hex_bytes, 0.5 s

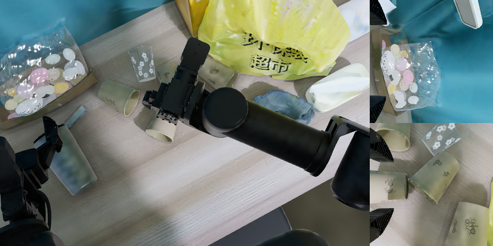R -39 1027 202, -11 99 6, 92 13 -37, 76. L -343 903 146, -29 58 76, 94 3 34, 105. Camera 1099, 0 99 17, 100 0 0

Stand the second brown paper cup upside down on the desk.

7F77FCA4E8107FB7F0549800800800800800800000
